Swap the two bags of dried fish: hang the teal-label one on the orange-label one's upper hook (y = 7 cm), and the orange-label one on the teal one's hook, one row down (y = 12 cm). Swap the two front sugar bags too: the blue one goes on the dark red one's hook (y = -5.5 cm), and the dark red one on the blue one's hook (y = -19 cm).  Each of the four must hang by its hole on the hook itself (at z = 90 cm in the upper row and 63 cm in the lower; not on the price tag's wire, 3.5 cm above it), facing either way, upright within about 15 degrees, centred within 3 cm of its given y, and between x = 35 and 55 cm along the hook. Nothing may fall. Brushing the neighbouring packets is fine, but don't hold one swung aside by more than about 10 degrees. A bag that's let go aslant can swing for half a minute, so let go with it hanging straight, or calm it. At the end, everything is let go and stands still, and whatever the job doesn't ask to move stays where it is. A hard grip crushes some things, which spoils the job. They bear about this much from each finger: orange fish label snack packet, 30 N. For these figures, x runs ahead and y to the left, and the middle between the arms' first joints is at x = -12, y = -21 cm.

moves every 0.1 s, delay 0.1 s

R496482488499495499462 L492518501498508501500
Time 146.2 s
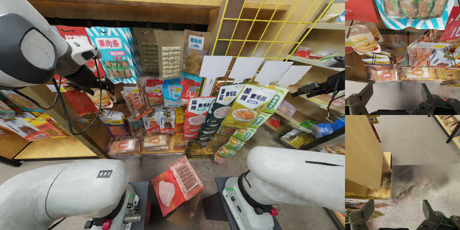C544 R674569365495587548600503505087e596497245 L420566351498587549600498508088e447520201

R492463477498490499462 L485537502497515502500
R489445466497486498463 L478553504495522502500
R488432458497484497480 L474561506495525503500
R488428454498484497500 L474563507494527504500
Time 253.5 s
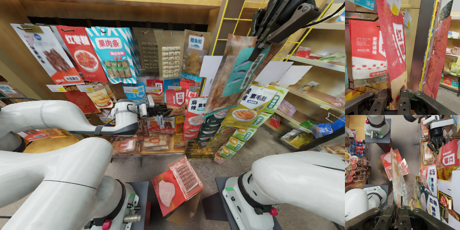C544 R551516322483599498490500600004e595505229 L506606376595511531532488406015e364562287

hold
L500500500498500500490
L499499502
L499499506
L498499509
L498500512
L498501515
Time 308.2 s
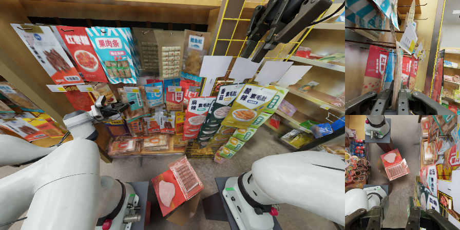C544 R551516322483599498490500600039e596504229 L438596381590479538535483408009e362565244

L501500498
L500500498
L500500498
L500500498
L501502499
L501504501500499502492
L500504504
L500505506501499502492
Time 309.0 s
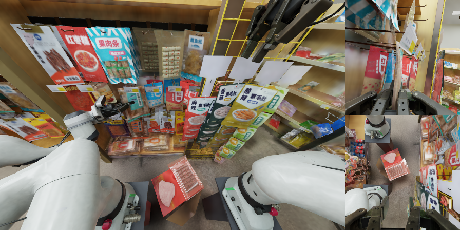C544 R551516322483599498490500600039e596504229 L438597381590479539535483408009e362566244

L500504509504500503492
L499503513506500503492
L498503516509500504492
L498502517511500505492e496504522
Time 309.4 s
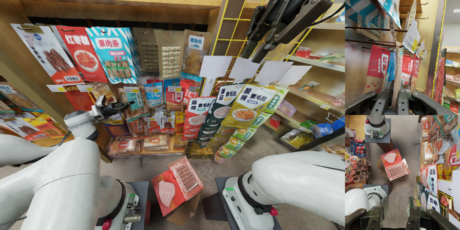C544 R551516322483599498490500600039e596504229 L438598383590480538536485408009e361567246

L498502513510500504492e497501519
L499502509509501503492
L500501504507501502492
L500500500505501501492
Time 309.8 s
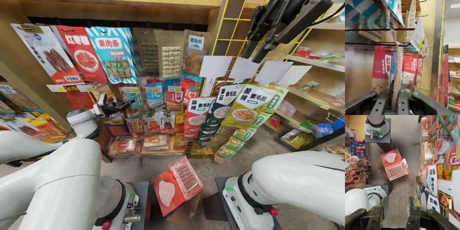C544 R551516322483599498490500600039e596505229 L437598387591481537537492407009e360568250

L500500498504501501492
L501500498504501501492
L501500497504501501492
L501500498503501501492
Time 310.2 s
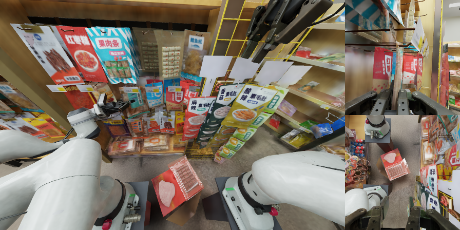C544 R551516322483599498490500600039e596505229 L437598387591480537536494407009e360568250

hold
hold
hold
hold
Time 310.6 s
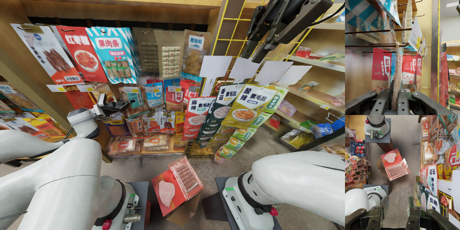C544 R551516322483599498490500600039e596505229 L437598387591480536536496407009e360568251

hold
hold
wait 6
L499501499499500500526
L499501499499500500526
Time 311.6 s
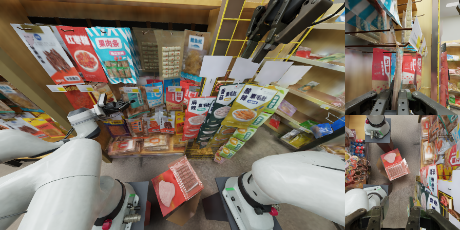C544 R551516322483599498490500600039e596505229 L437598387591480536536496407009e360568251

L499501499499500500526
L499501500499500500515
hold
hold
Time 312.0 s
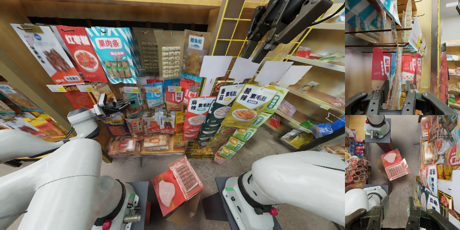C544 R551516322483599498490500600039e596505229 L437598387591480536536496407034e360568251

hold
hold
hold
hold
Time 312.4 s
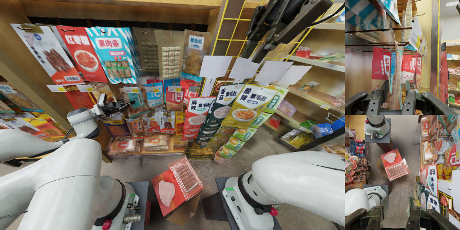C544 R551516322483599498490500600039e596505229 L437598387591480536536496407034e360567251

hold
hold
L488499494500497500500
L476499488500496500500
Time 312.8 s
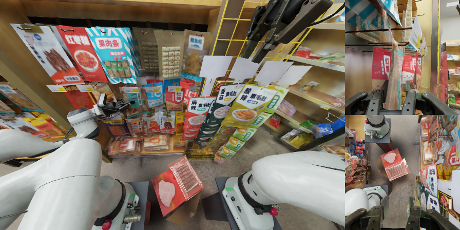C544 R551516322483599498490500600039e596505229 L437598387591480536536496407034e361567249

L465499482500494500500
L459499477500493500500
L458500475500492500500
L461500475500493500500
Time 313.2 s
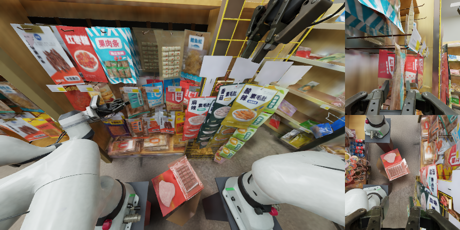C544 R551516322483599498490500600039e596505229 L425598382588479542542496409034e362565242

L468501466500495501500
L473501457
L479502454
L483503454
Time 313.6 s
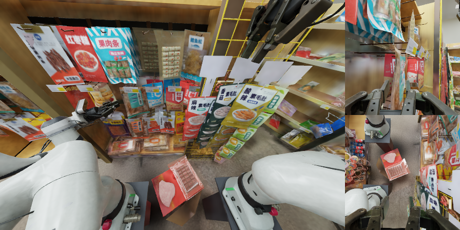C544 R551516322483599498490500600039e596505229 L413597372586477546546495411034e366562232

L491505463499501503500
L497506471499502504500e512498477
L503507482499502504500e507502486
L507506490499502503500
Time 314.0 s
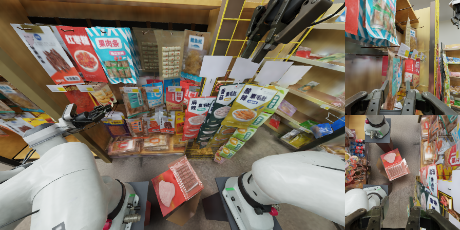C544 R551516322483599498490500600039e596505229 L408597363585478547547495412034e370559224

L508505495499502503500
L509505496499502503500
L508505496499502503500
L507505496499502503500
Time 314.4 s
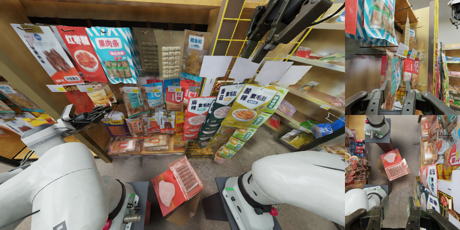C544 R551516322483599498490500600039e596505229 L408597363586478546546495412034e370559224

L505503497
L503501499
hold
L499498501
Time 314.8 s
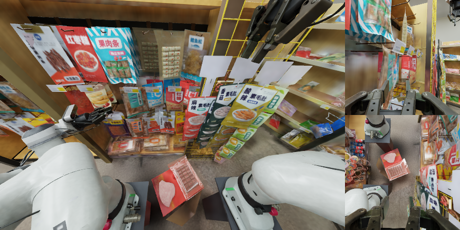C544 R551516322483599498490500600039e596505229 L410599361587481545545495411034e371559223

L499498502
L499498502
L499499502
L500499502
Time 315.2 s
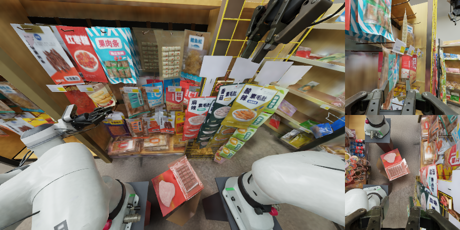C544 R551516322483599498490500600039e596505229 L410598361587481545545495411034e371559223

L500499502
hold
hold
hold
